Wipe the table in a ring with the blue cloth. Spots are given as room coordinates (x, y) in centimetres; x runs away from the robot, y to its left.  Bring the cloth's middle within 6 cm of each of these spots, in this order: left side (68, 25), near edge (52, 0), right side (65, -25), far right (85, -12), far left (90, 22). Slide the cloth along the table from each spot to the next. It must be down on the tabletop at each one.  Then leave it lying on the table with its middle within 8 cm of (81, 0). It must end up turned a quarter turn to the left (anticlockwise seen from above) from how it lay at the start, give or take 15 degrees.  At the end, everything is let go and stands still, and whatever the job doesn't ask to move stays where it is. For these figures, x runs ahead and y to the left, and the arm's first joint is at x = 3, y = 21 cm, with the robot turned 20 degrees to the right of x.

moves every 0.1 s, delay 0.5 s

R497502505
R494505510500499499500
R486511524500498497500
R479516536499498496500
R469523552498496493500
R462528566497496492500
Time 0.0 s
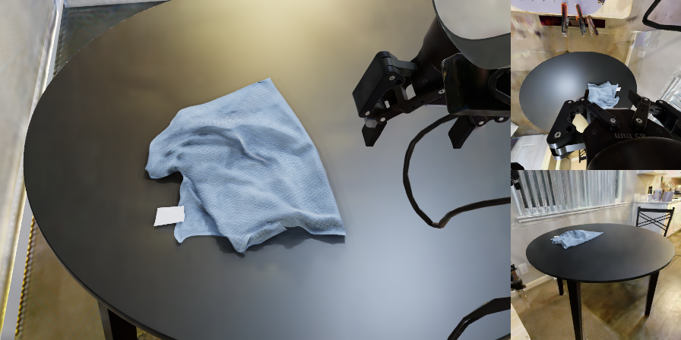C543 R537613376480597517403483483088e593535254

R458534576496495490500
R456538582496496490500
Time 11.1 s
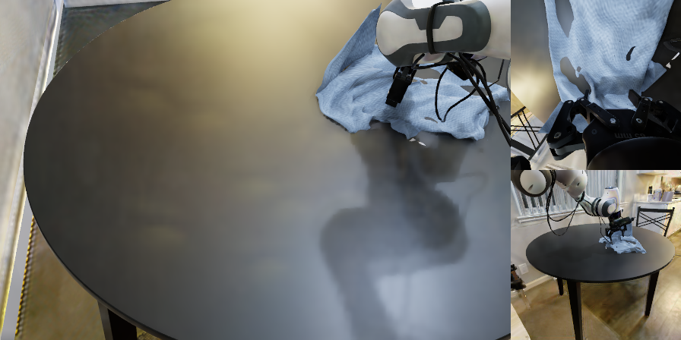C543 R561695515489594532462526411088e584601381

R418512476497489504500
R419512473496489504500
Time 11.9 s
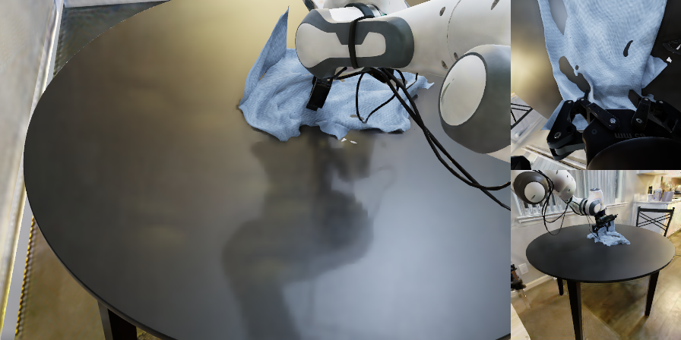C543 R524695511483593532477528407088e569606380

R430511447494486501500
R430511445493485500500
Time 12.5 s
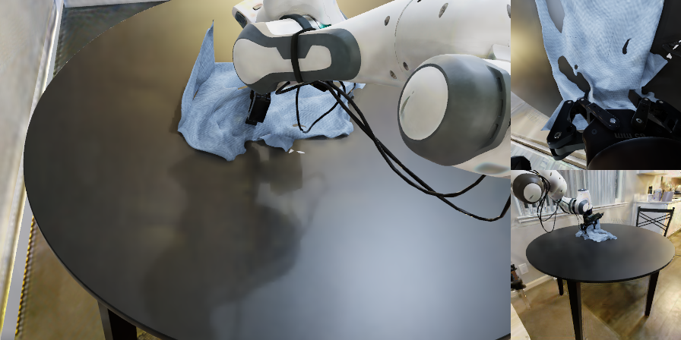C543 R494695500477593529493528404089e558605378

R484507476494494499500
R499505487494496500500
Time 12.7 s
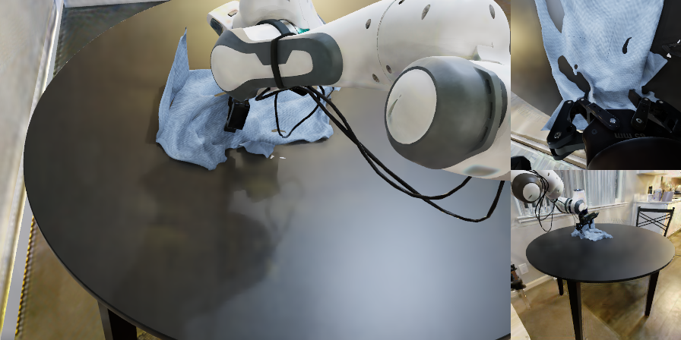C543 R481695493475593526501527404089e553605376

R505505492495498501500
R505505493495499501500
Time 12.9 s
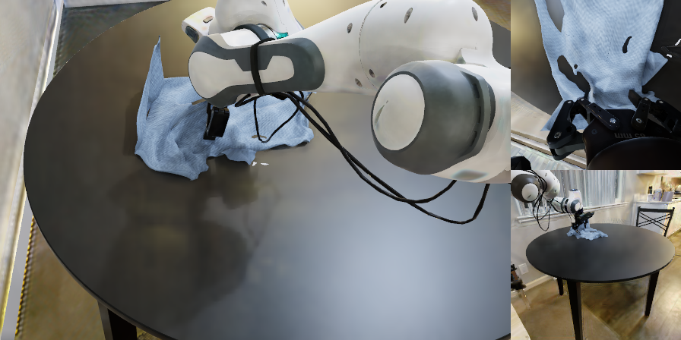C543 R473695488474594524507526404089e550605375

R504505493496499501500
R503505493496499502500
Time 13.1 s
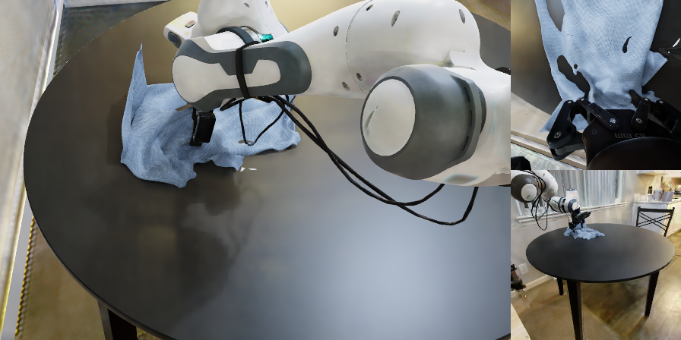C543 R470695485474594522510525404089e549605374

R503505493496499502500
R503505493496500502500
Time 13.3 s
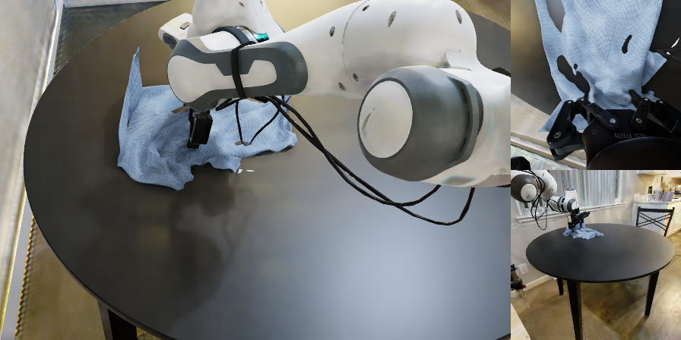C543 R469695484475594521512525404089e548605374

R503505493496500501500
R503505493496500500500
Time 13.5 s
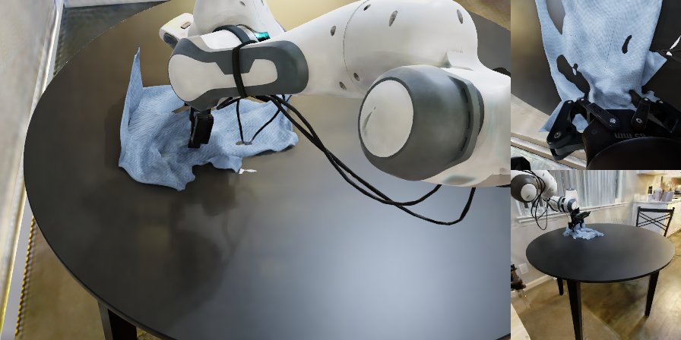C543 R469695484475595521513524404089e548605374

R502505493497500500500
R502505494
R501505494
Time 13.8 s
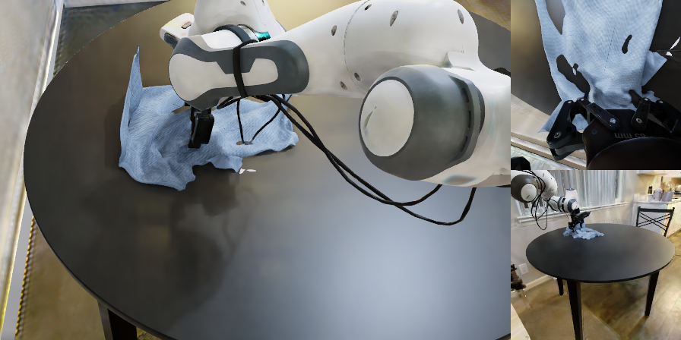C543 R469695484474594520513524404089e548605374

R501505494
R501505494
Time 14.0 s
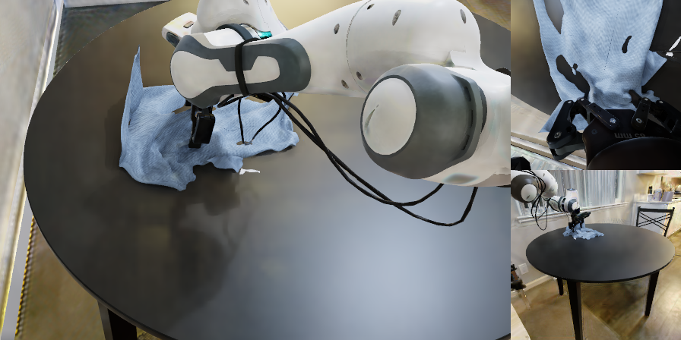C543 R470695484473594519513523404089e549605374

R501505494
R501505494
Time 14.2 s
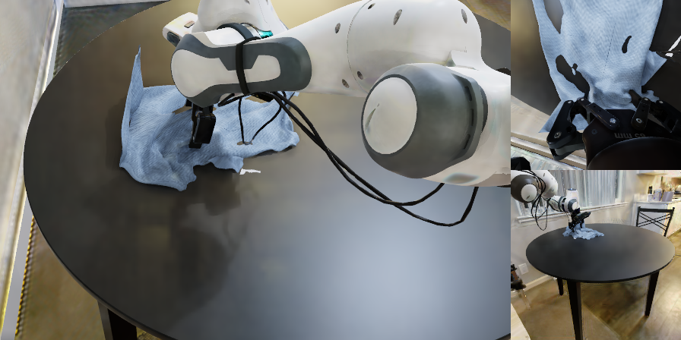C543 R470695484473594519513523403089e549605374

R501505494
R501505494
R501505494
R511507495498499499500
R520508496498498498500
R539510498498497496500
R555511500498496494500
R569511501498495492500
R577512500499494491500
R580512499499494490500
R581512497500494489500
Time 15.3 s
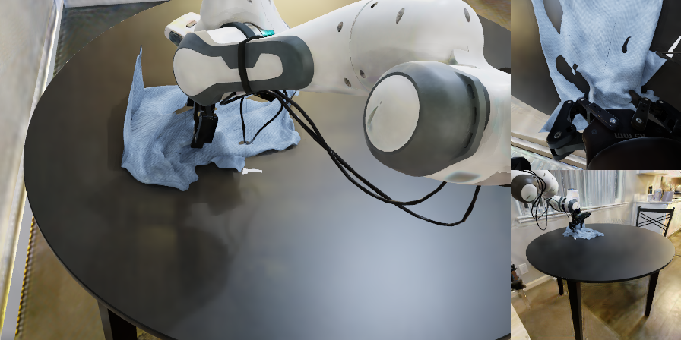C543 R471695484473595518514523404089e550604375

R582512497500494489500
R582511497501493488500
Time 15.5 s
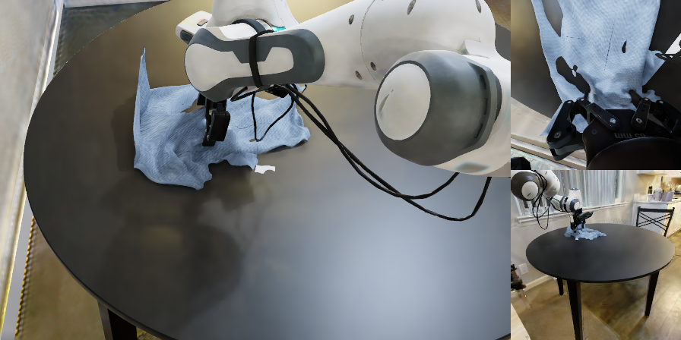C543 R479696486474595517517522404089e554601377

R582511497502493488500
R582511498502492488500
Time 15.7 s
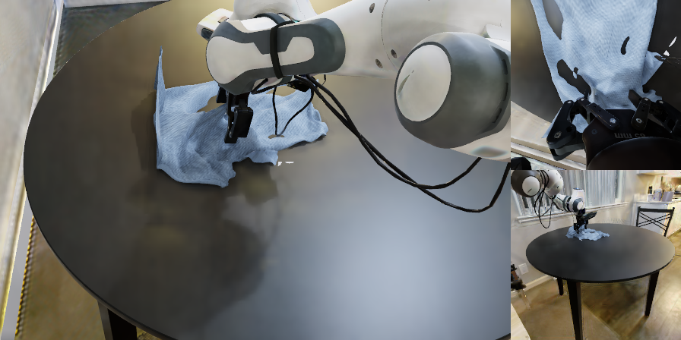C543 R489696488476596516520521404089e559597378

R579510498502493488500
R577509498503493489500
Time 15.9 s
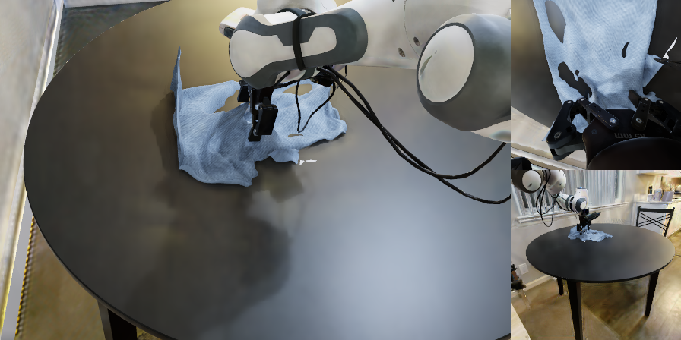C543 R499696489479597515524520405089e564594379

R565508497503494490500
R553507496502495491500
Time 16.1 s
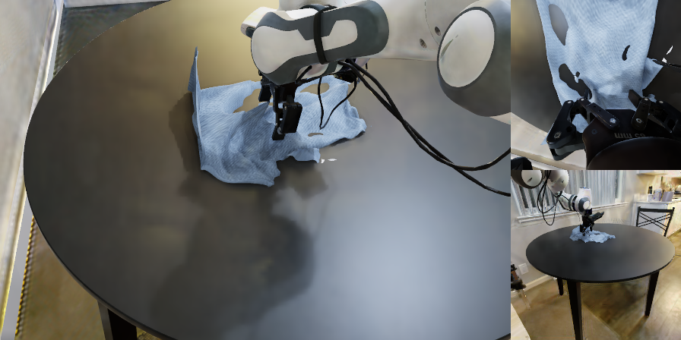C543 R510696490482597515527519406089e569591380

R535507495502496493500
R522506495502497494500
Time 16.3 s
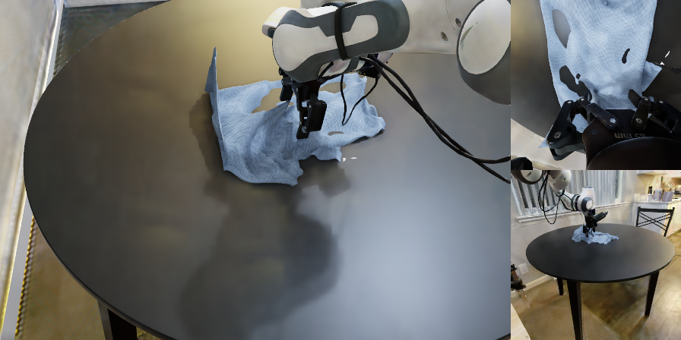C543 R520696491485598514531519407089e573588380

R514498495502498495500
R512490494502499495500
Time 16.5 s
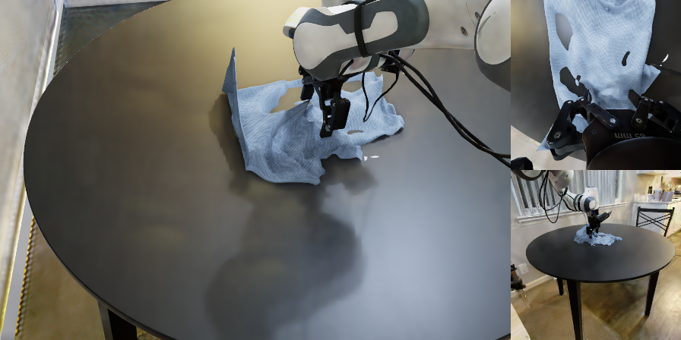C543 R527696491487598515534518408089e575587380

R512473491502499496500
R511456488502499496500
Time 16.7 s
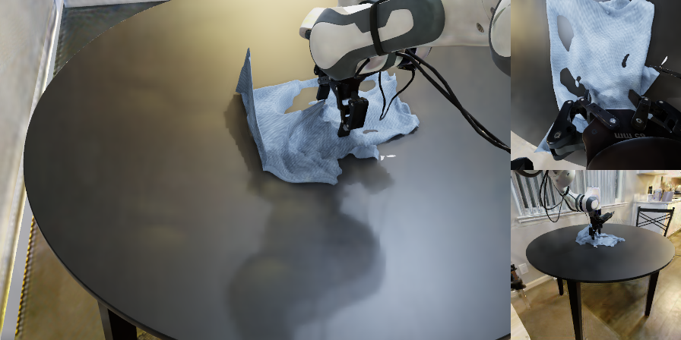C543 R534696491489598515536518408089e578585380

R511437480502499497500
R510423473502500497500
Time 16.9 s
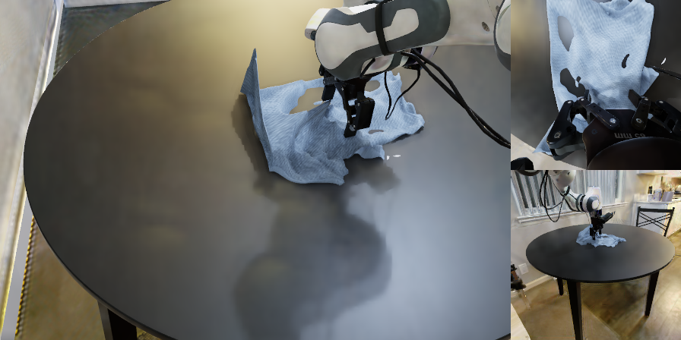C543 R536697491490598515537518409089e579584380

R509421465
R508425459
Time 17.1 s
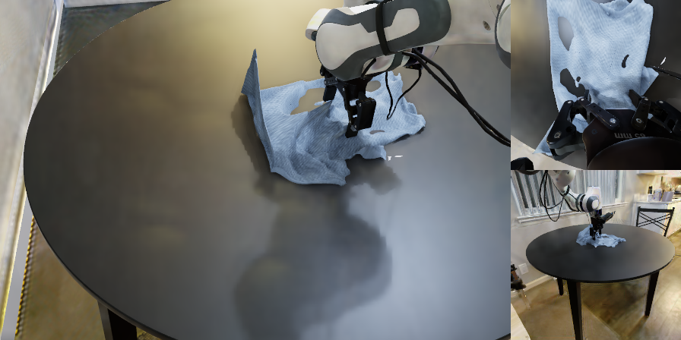C543 R537696490490598514537517409088e579583379

R507441460
R506454464
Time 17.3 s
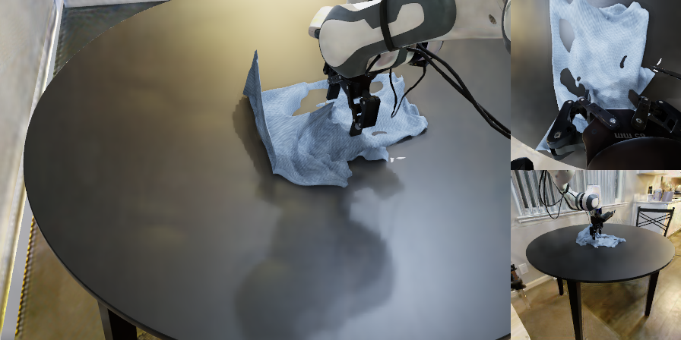C543 R538693489491599514538517409088e580580378

R503469474
R501479484
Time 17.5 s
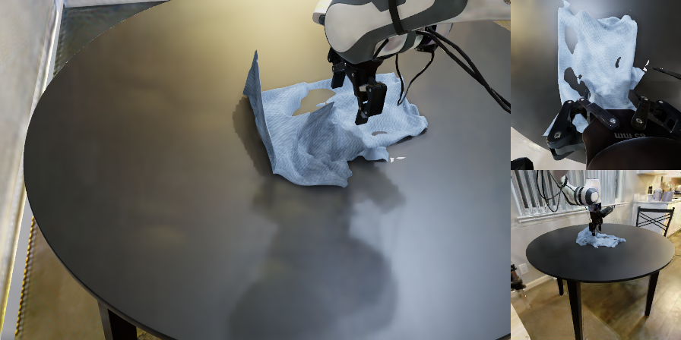C543 R539684487492599515539517409088e582572376

R498484492503502500500
R496486497503502501500
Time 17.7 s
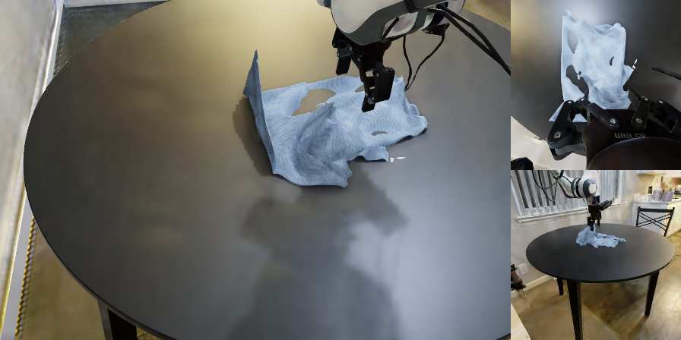C543 R541673482492599515540517410088e584562371

R496485500504502501500
R496484502504502501500
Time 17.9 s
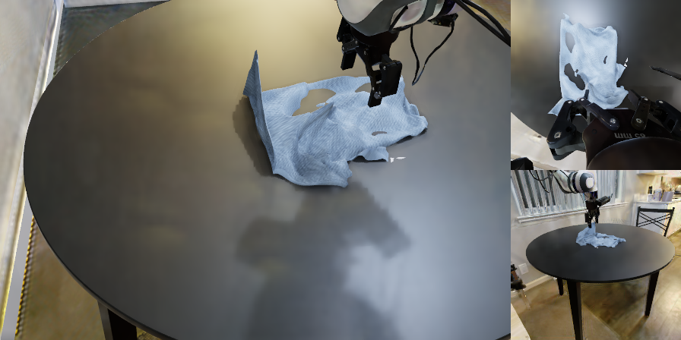C543 R542670478493599514540515410088e584557368

R496485502503502501500
R497489501
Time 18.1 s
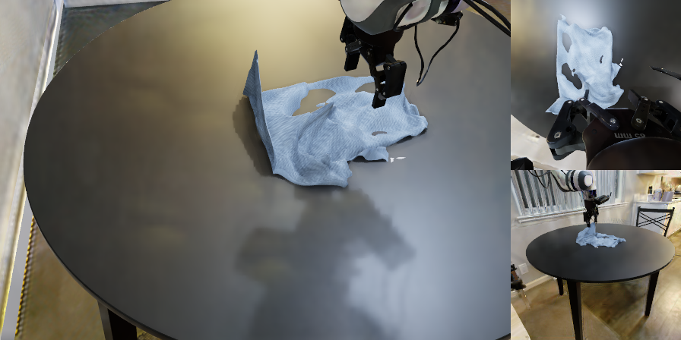C543 R543669476494599513540515410088e585555367

R498494500
hold
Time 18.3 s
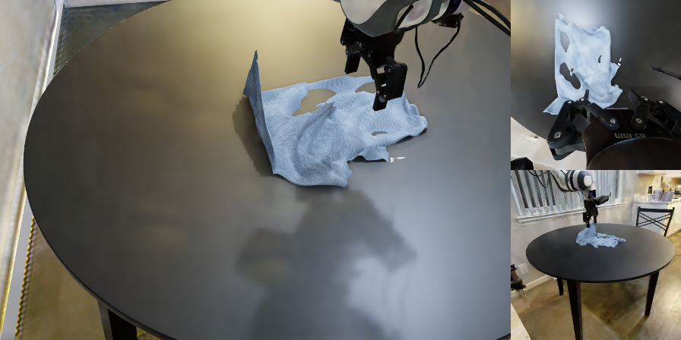C543 R543669475494599513540514410088e585554366

R500502501
R500503501
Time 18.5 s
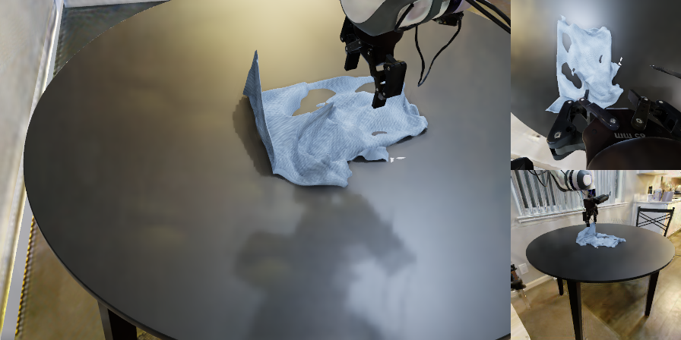C543 R542668475494599514539516409088e585553366

R500502502
R499502502
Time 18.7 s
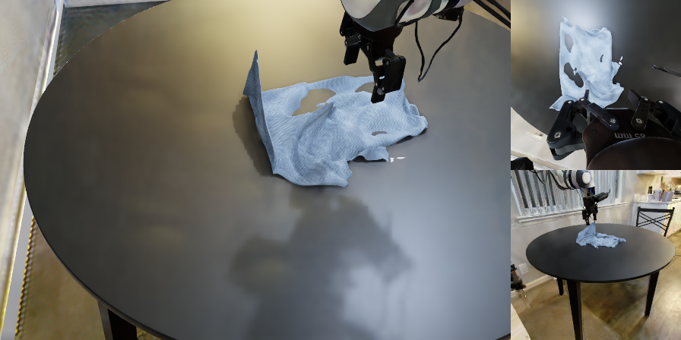C543 R542665475494599516539517409088e584552364

R499502502
R499502502
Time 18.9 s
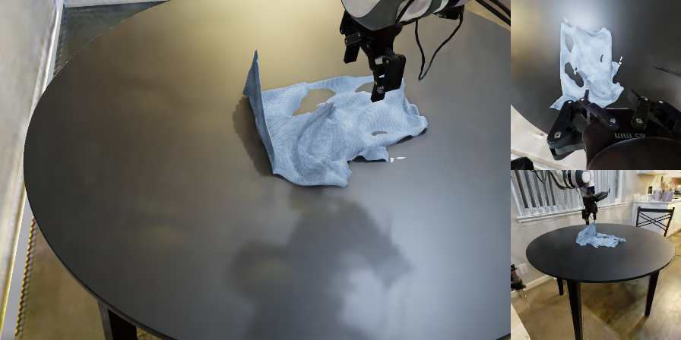C543 R542665475494599516538517409088e584551364

R499502502
R499502502
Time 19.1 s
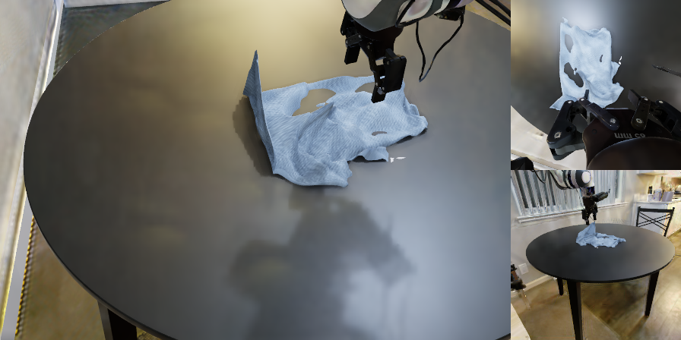C543 R542665475494599516538517409088e584552364

R499501502
R499501503
R499500503
R499500503
R499500503
R499499502
R499500502
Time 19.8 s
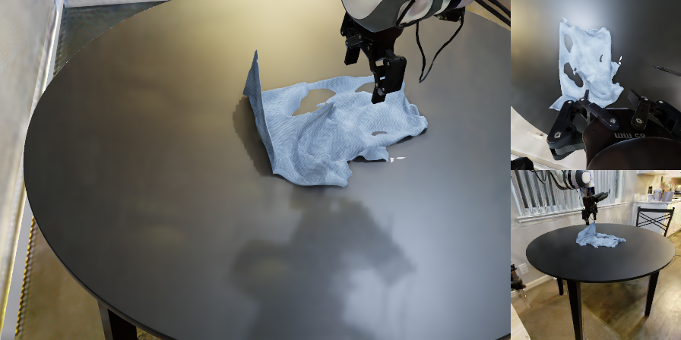C543 R542665475494599516538517409088e584552364

hold
hold
hold
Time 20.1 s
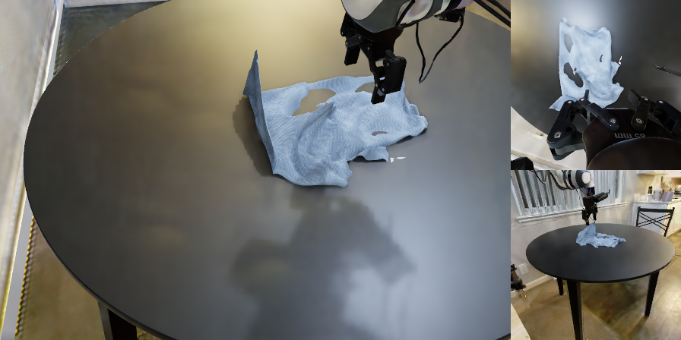C543 R542666475493599516538517409088e584552364

hold
hold
